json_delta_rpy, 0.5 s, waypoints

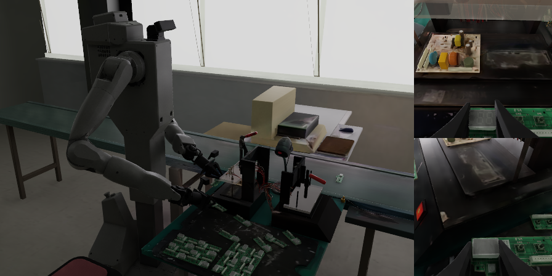R 472 -244 68, 52 73 -45, 82 -57 2, 26. L 456 -55 108, 87 -16 -46, -18 -98 1, 24. Camera 947 -1665 931, -31 89 -34, 94 33 0

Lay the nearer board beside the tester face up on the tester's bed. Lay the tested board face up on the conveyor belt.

{"right": {"position": {"x": -36.3, "y": 23.8, "z": 30.0}, "rotation": {"roll": 0.7, "pitch": 0.5, "yaw": -18.3}, "grip": 0.15}, "left": {"position": {"x": 14.0, "y": 138.5, "z": 8.6}, "rotation": {"roll": 0.6, "pitch": -1.0, "yaw": 4.6}, "grip": 0.15}}
